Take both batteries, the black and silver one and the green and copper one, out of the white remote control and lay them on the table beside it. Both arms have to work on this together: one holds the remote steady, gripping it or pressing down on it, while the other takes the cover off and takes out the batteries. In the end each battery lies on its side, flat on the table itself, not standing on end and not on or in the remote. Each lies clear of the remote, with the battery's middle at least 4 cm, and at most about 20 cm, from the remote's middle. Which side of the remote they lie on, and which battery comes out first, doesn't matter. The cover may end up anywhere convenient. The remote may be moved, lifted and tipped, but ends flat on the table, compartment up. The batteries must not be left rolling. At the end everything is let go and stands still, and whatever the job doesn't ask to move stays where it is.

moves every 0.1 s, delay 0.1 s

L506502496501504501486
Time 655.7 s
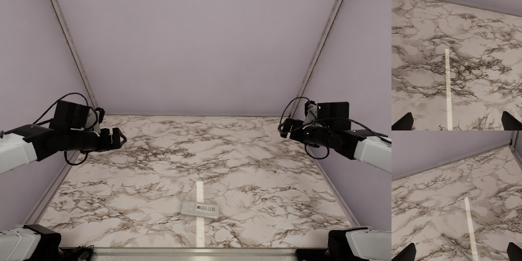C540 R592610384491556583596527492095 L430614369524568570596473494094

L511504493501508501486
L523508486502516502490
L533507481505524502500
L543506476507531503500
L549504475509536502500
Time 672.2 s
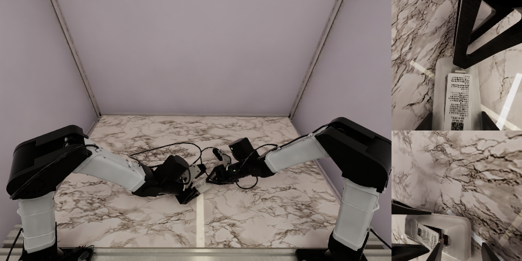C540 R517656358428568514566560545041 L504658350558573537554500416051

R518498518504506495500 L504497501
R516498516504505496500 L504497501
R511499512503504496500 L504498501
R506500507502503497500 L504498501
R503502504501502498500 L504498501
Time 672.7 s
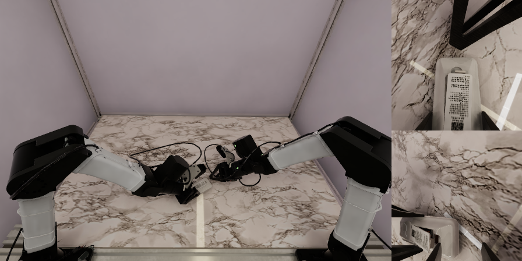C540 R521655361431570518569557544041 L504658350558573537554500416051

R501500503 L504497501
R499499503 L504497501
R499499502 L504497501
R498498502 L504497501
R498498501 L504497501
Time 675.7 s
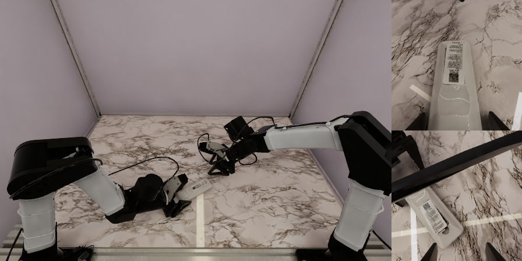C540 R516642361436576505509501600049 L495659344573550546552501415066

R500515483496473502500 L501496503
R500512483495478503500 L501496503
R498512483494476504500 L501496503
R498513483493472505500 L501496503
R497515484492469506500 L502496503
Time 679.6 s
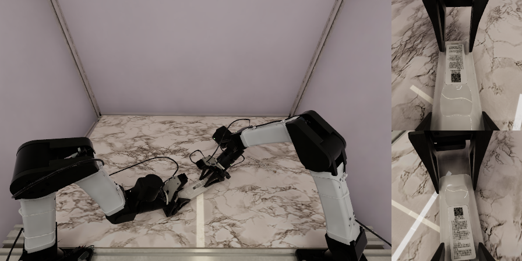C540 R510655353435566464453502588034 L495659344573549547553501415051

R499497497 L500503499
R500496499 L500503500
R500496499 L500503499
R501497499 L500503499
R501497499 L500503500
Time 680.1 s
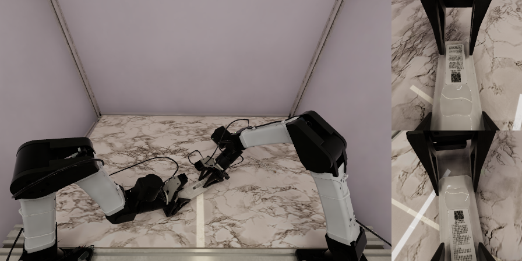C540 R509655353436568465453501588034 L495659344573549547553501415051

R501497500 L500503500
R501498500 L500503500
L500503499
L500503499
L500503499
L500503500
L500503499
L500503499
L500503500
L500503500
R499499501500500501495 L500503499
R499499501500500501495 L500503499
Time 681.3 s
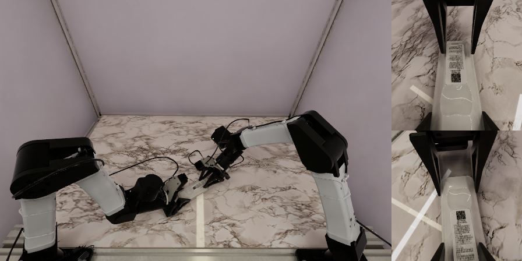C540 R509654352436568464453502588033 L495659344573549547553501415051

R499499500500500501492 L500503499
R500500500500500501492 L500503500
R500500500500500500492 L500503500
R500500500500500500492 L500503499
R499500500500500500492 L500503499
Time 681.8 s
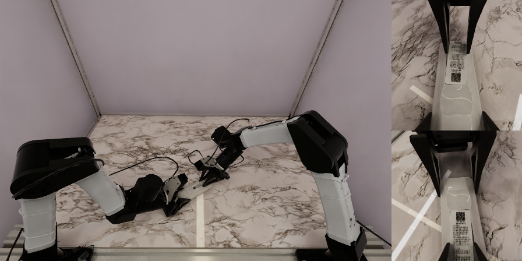C540 R509654353435567464453502588022 L495659344573549547553501415051

R500500500500500500492 L500503499
R500500500500500500495 L500503500
R500500500500500500506 L500503499
L500503499
L500503499
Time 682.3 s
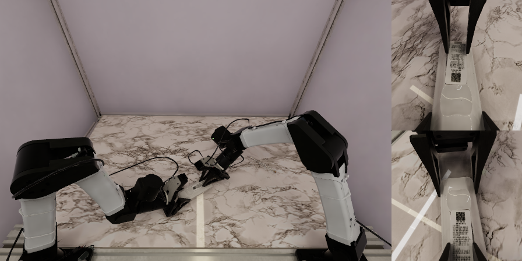C540 R509654352435568464453502588022 L495659344573549547553501415051

L500503499
L500503500
L500503500
L500503499
R499499500502500497500 L500503499
R499498500503500494500 L500503499
R499496501505500491500 L500503500
R499495501507500488500 L500503500
R500494501508500487500 L500503500
R500493501508500487500 L500503499
R503488503506501489500 L500503499
R507484505505501491500 L500503499
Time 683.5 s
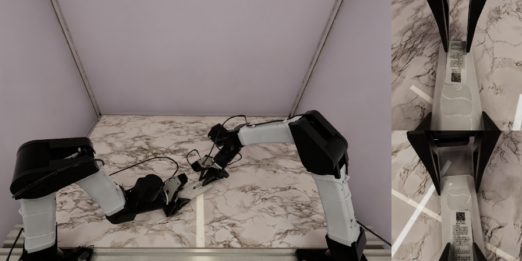C540 R509653352444576468452501588022 L495659344573549547553501415051

R513482506503501495500 L500503499
R520480506502500497500 L500503499
R534483504500499501500 L499504500
R547485505498498505500 L497504501
R561488505496498508500 L495505502501498503490
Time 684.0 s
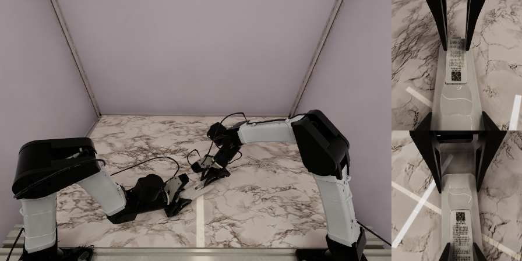C540 R512651351446578467450502586022 L497659343576548544551498414051

R570494505495498509500 L491505504501497503490
R555501500496495510500 L492504504501497503490
R542505492496492510500 L492504504501497503490
R525511491498492508500 L492504504501497503490
R516517492498493507500 L492504504501497503490
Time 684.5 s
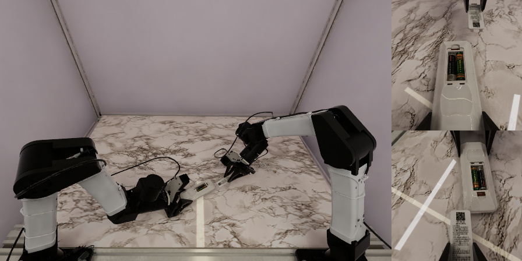C540 R535649354439570463450502586022 L498659343576548543551498414051

R510524494498495504500 L492504504501497503490
R505528496498497502500 L492504504501497503490
R504529498 L492504504501497503490
R503527500 L492504504501497503490
R502520502 L492504504501497503490
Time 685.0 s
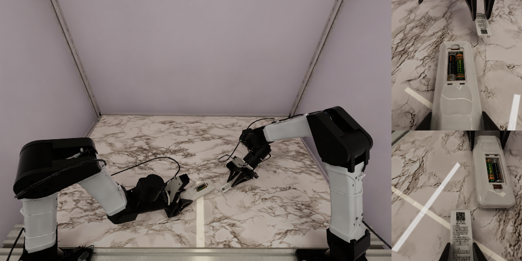C540 R537655352438568460447501585022 L498659343576548543551498414051

R502516502 L492504504501497503490
R502513502 L492504504501497503490
R503512501 L492504504501497503490
R503512500 L492504504501497503490
R503512500 L492504504501497503490
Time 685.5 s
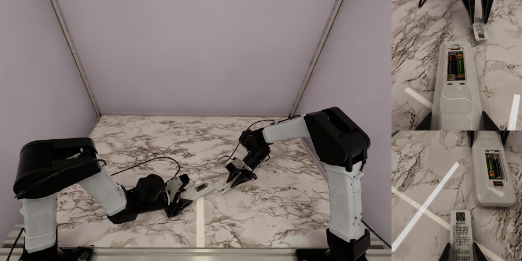C540 R536656353438568461446500584022 L498659343576548543551498414051

R503510500 L492504504501497503490
R502506500 L492504504501497503490
L492504504501497503490
L492504504501497503490
L492504504501497503490
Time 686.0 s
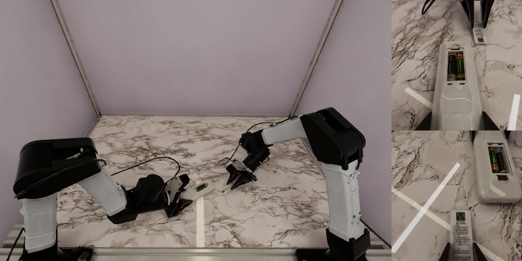C540 R537659353438567459446501584022 L498659343576548543551498414051

L492504504501497503490
L492504504501497503490
R501497500500500500540 L492504504502497502490
R501494500500500500540 L492503504503497500490
R501483500500500499540 L492503504504497499490
R501473499500500499520 L493502503504497498490
R498467500500504499515 L494501504504497497490
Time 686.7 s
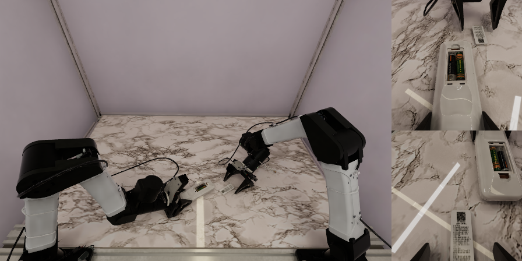C540 R537659352438567459446502584070 L497659343577546544551498414051

R494461504502507498505 L494501504504497497490
R488464507504513497500 L495500504504498497490
R485472505502517495500 L495500504504498497490
R481481504502523493500 L494502503503497499490
R477487505502527491500 L493505502502498501490
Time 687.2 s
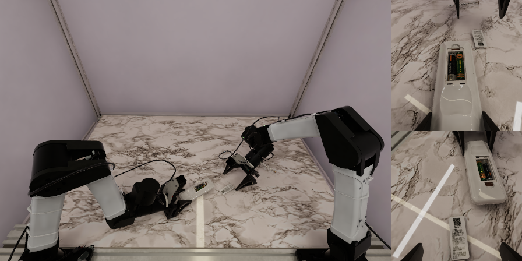C540 R535650352435568467458503591079 L497659343579540546551498414051

R478488509503526491500 L492507502501498502490
R479486515504525493500 L492510501500498504490
R482486518505523494500 L491512501499498505490
R484489516504522494500 L490514500499498506490
R481488513503527492500 L490514500499498506490
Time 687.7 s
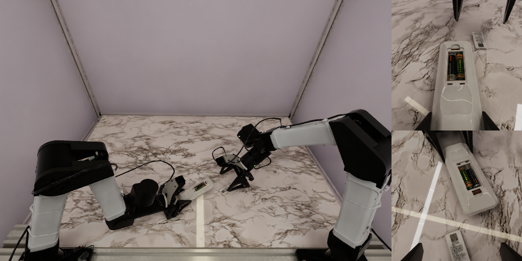C540 R530649352436575482481508598079 L497659343579539547551498414051

R476485513503533490500 L490514500499498506490
R474484514500539487500 L490514500499498506490
R473484516497544486500 L490514500499498506490
R477486519494544485500 L490514500499498506490
R479485522492543486500 L490514500499498506490
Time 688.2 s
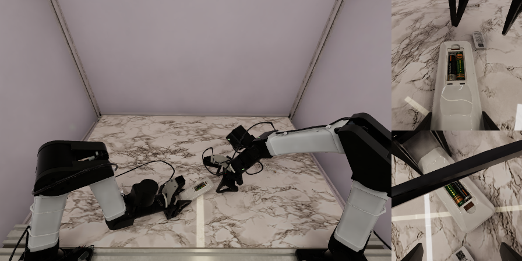C540 R523649351445584496513513598079 L497659343579539547551498414051

R486491518490538487500 L490514500499498506490
R493499511489532487500 L490514500499498506490
R498501505490525488500 L490514500499498506490
R497498504492520491500 L490514500499498506490
R494496504491521490500 L490514500499498506490
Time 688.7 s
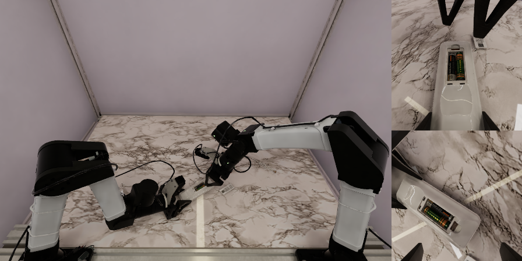C540 R518648355458591501548521585079 L497659343579539547551498414051

R491496504488524489500 L490514500498498506490
R489497503486526488500 L490514500498498506490
R491498501485526487500 L490514500499498506490
R495500497487523488500 L490514500499498506490
R496500496489520489500 L490514500498498506490
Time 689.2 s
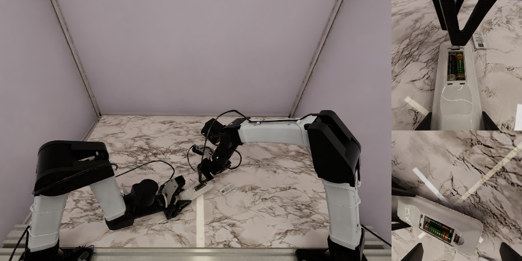C540 R514649356468595494569528566079 L497659343579539547551498414051

R497503493493515491500 L490514500498498506490
R495505492497511494500 L490514500498498506490
R493508492500507496500 L490514500499498506490
R492509492502504497500 L490514500498498506490
R493508495503503498500 L490514500498498506490
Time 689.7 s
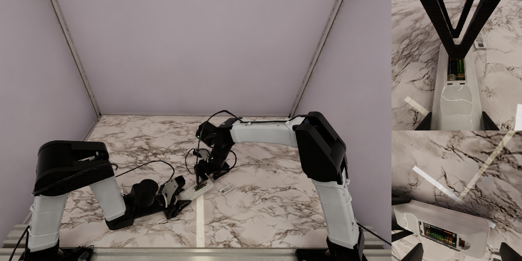C540 R513652353474596487580528553079 L497659343579539547551498414051

R495506499503503498500 L490514500499498506490
R495502503504503499500 L490514500499498506490
R495500505504502499500 L490514500498498506490
R495499504504502499500 L490514500498498506490
R496499504504502499500 L490514500498498506490
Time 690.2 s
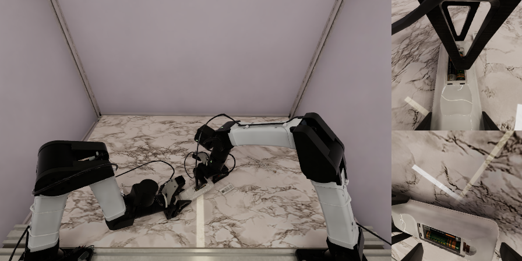C540 R513654352475596487580528552079 L497659343579539547551498414051

R496498504504501499500 L490514500498498506490
R496498503504501500500 L490514500498498506490
R497498503 L491514500498498506490
R498497503 L490514500498498506490
R499497502 L490514500498498506490
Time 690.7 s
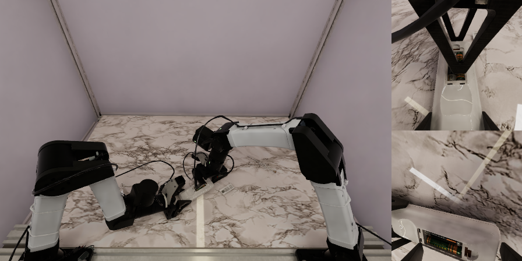C540 R512655352476597490582525552079 L497659343579539547551498414051

R500497501 L490514500498498506490
R500497500 L490514500498498506490
R499497500 L490514500498498506490
R500497500 L490514500498498506490
R499497500 L490514500498498506490
R499498500 L490514500498498506490
R499498500 L490514500498498506490
R499498500 L490514500499498506490
R500498500 L490514500498498506490
R500498500 L490514500498498506490
R499500500 L490514500498498506490
R498502499 L491514500499498506490
R497504498500501500500 L490514500498498506490
R496506497 L490514500498498506490
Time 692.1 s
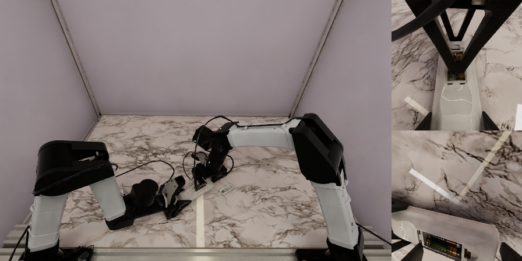C540 R512655353476597491582525552079 L497659343579539547551498414051

R497506497 L490514500498498506490
R499506497 L490514500498498506490
R500506498 L490514500498498506490
R501506498 L491514500498498506490
R501506498 L491514500498498506490
R501506498 L490514500498498506490
R501506498 L490514500498498506490
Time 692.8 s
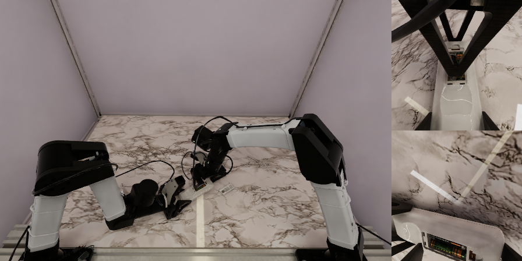C540 R511655352475596492582526552079 L497659343579539547551498414051

R501506498 L490514500498498506490
R501506498 L490514500498498506490
R501505498 L490514500498498506490
R501505498 L490514500498498506490
R501505498 L491514500498498506490
R502504498 L491514500498498506490
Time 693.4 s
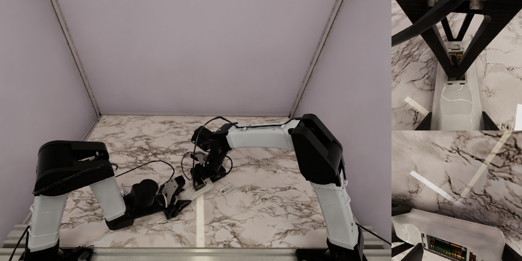C540 R511655352475597492582525551079 L497659343579539547551498414051

R502502499 L490514500498498506490
L490514500498498506490
L490514500498498506490
L490514500498498506490
R501501501 L490514500498498506490
R502502502 L490514500498498506490
R504505501499501499500 L491514500499498506490
R506508500 L490514500499498506490
R505508499 L490514500498498506490
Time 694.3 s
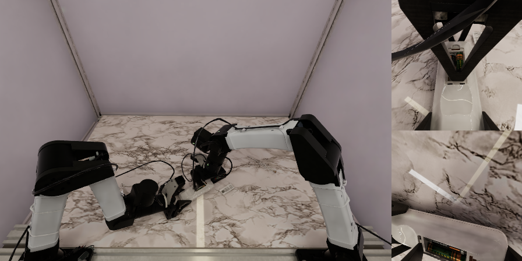C540 R511657351476597491582525551079 L497659343579539547551498414051

R504506499 L490514500498498506490
R504506499 L490514500498498506490
R505506500 L491513500498498506490
R505506501 L491513500498498506490
R505505501 L491513500498498506490
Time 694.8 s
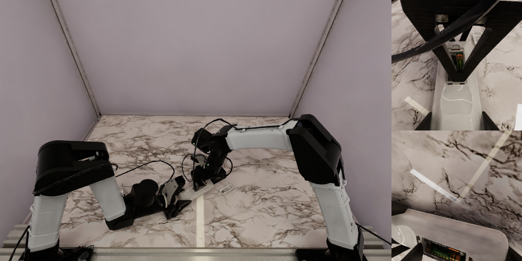C540 R511657351475596490582526551079 L497659343579539547551498414051

R505505501 L491513500498498506490
R505505501 L491513500498498506490
R504505500 L491513500498498506490
R504505500 L491513500498498506490
R504505500 L491513500498498506490
R505505500 L491513500498498506490
R505505500 L491513500498498506490
R504505501500500498495 L491513500498498506490
R504505502500500497495 L491513500498498506490
R504504502500500497495 L491513500498498506490
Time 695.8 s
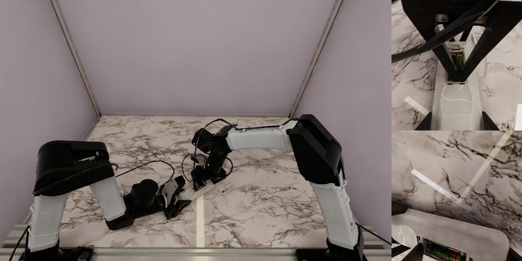C540 R511657351475596490582527551078 L497659343579539547551499414051

R504505502500500497495 L491513500498498506490
R504505502500500497495 L491513500498498506490
R504505502500500497495 L491513500498498506490
R503505501500500497495 L491513500498498506490
R503504501500500497495 L491513500498498506490
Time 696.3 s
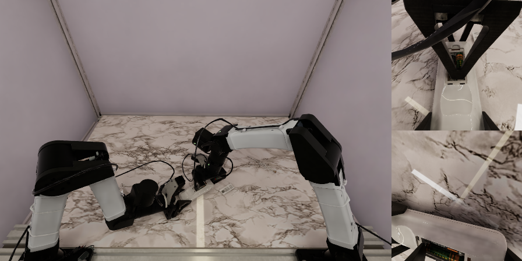C540 R511657352475596490582527550073 L497659343579539547551499414051

R503504501500500497495 L491513500498498506490
R503504501500500497508 L491513500498498506490
R503504501 L491513500498498506490
R503504501 L491513500498498506490
R503504501 L491513500498498506490
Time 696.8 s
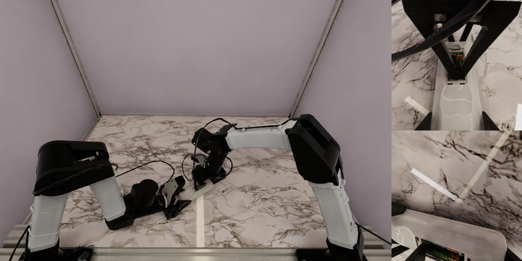C540 R511657352475596489582527550073 L497659343579539547551499414051

R503504501 L491513500498498506490
R503503501 L491513500498498506490
R503504501 L491513500498498506490
R503504501 L491513500498498506490
R503504501501500498490 L491513500498498506490
R503503501 L492513499498498506490
R503502501497500504490 L492513499498498506490
R503500501494500510490 L492513499498498506490
R504498501490500516490 L492513499498498506490
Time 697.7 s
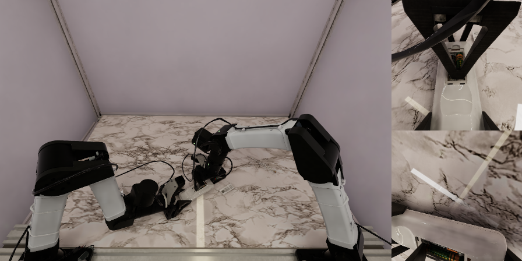C540 R511657352475596489582527550073 L496659343579539547551498414051

R503495500487500521490 L492513499499498506490
R504491500486499524490 L492513499499498506490
R505491501483499527490 L491513499499498506490
R504492500485499523490 L491514499498498506490
R503494500488499517490 L490515498498498507490
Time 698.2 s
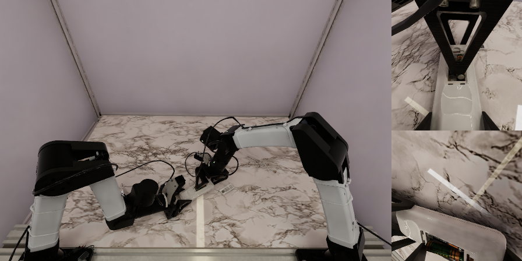C540 R513657353457587478576548544064 L496659343579539547552498415051

R499494497494498511500 L492513499498499506490
R497495495497497507500 L492513499498499506490
R497495495498497506500 L492513498498499506490
R497495495498497506500 L492513498498499506490
R497495495498497506500 L492513498498499506490
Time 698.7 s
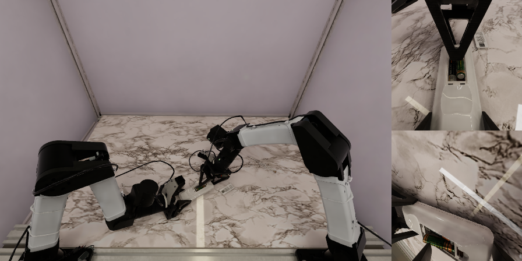C540 R513656353453585476574553542062 L496659343579539547552499415051

R497495495498497506500 L492513499498499506490
R497495496498498506500 L492513499498499506490
R497495496498498506500 L492513498498499506490
R497495496497498506500 L492513498498499506490
R497495496497498506500 L492513498498499506490
R497495496498498506500 L492513499498499506490
R498487496498498506520 L492513499498499506490
R498478496498498506520 L492513498498499506490
R500477497503495504514 L492513498498499506490
R505478501508494502500 L492513499498499506490
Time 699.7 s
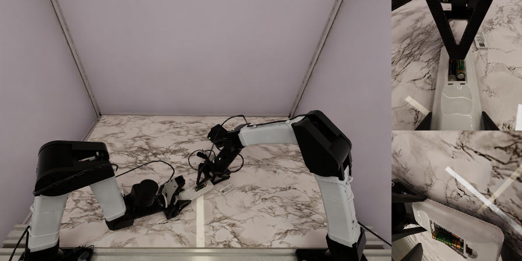C540 R512655352449582472570558542080 L496659343579539547552499415051

R508477504517488503500 L493512499497499507490
R509475505525484504500 L493511499497499508490
R510472507531480505500 L494510500496499510490
R507470510535478507500 L494509500495499510490
R501468514534479509500 L495508500495499510490
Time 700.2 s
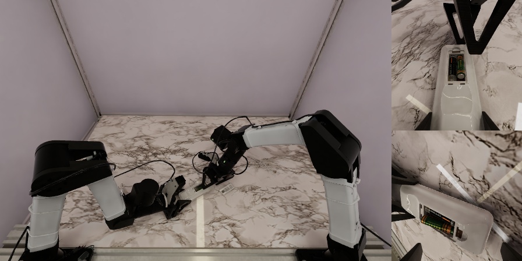C540 R518655351454586478564549560081 L496659343578542547552499415051

R496466515532481510500 L496507501495499510490
R492466514527484510500 L496507501496499508490
R491468512523486510500 L496507500497499507490
R491468510524483511500 L496508500498499506490
R491467510526480512500 L496507501498499505490
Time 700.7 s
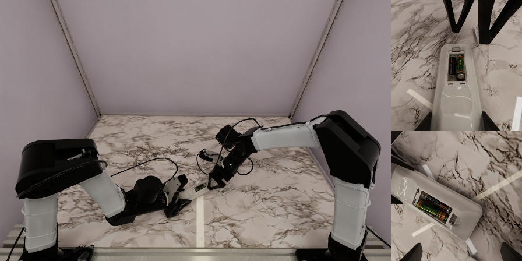C540 R521654353454588491548533581081 L496659343576547546552499415051

R489466509527473516500 L496507501498499505490
R486464510528468519500 L496507500498499505490
R483466508522466521500 L496507500498499505490
R481467505516465523500 L496507500498499505490
R480469504509468522500 L496507501498499505490
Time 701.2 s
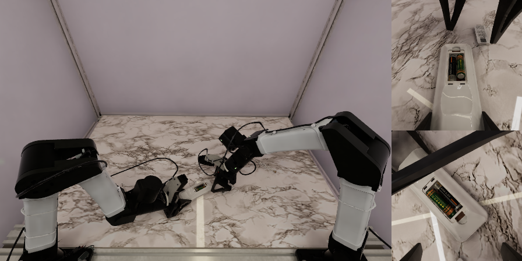C540 R521653353447584492513517598081 L496659343576547546552499415051

R478472502504471520500 L496507501498499505490
R479475500501476517500 L496507501498499505490
R483475496499480515500 L496507500498499505490
R484476494495478516500 L496507501498499505490
R483476494493475517500 L496507500498499505490
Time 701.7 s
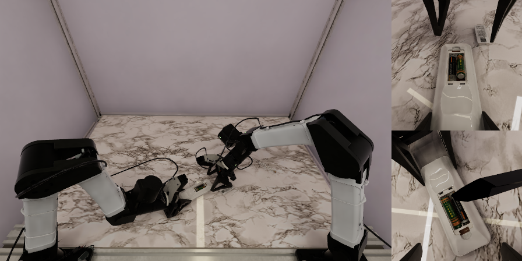C540 R517653353441578479487517598081 L496659343576547546552499415051

R481478494491472517500 L496507500498499505490
R484479489489471517500 L496507501498499505490
R487476487490475516500 L496507501498499505490
R491473486490480515500 L496507501498499505490
R495471487493487512500 L496507500498499505490
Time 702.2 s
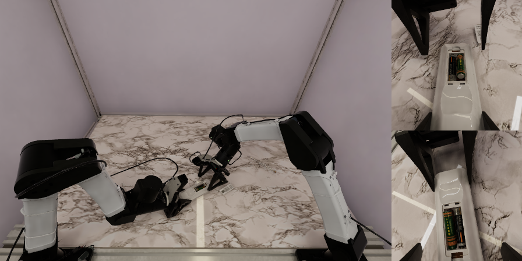C540 R511655353444568452454522586081 L496659343575547546552499415051

R496469491495493510500 L496507500498499505490
R496470495496497509500 L496507500498499505490
R495471498497499508500 L496507501498499504490
R493472500498500508500 L496507501498499504490
R493473501498501508500 L496507500498499504490
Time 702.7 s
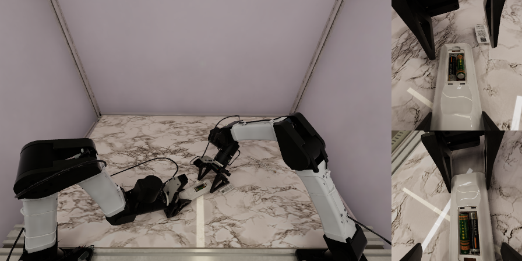C540 R512654350446565446447524581081 L496659343575547546552499415051

R493476502498501507500 L496507501498499504490
R495480502499501505500 L496507501498499504490
R497484502500501504500 L496507500498499504490
R499489501 L496507500498499504490
R500492500 L496507500498499504490
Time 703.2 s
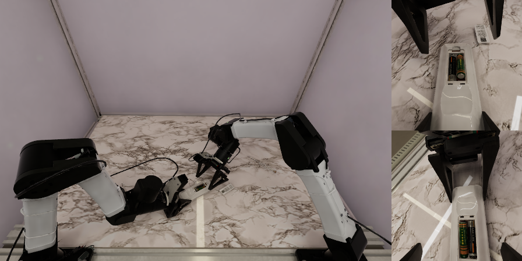C540 R510650351442560445447524581081 L496659343575547546552499415051

R500495500 L496507500498499504490
R501498500 L496507500498499504490
R501502500 L496507501499499504490
R501504499 L496507500498499504490
R501504499 L496507500498499504490
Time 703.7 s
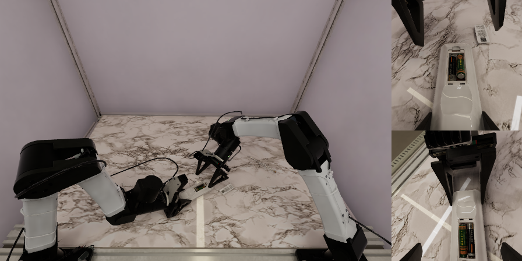C540 R510647351441560445446522582081 L496659343575548545552499415051

R501504499 L496507501498499504490
R501504499 L496507501499499504490
R501504500 L496507501499499504490
R501503500 L496507500499499504490
R500503500 L496507500499499504490
R500503500 L496507501499499504490
R500503501 L496507501498499504490
R500502501 L496507501499499504490
R496506498500501499460 L496507500499499504490
R493510495500501499460 L496507500499499504490
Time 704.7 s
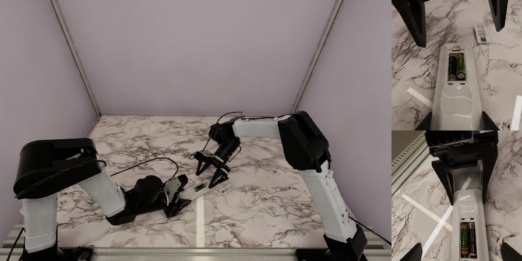C540 R510647351441560445446522582075 L496659343575548545552499415051

R490513493500502500460 L496507501499499504490
R487512492501502500475 L496507500499499504490
R484510492501502501481 L496507500499499504490
R482507492502501501493 L496507501499499504490
R483505494 L496507501499499504490
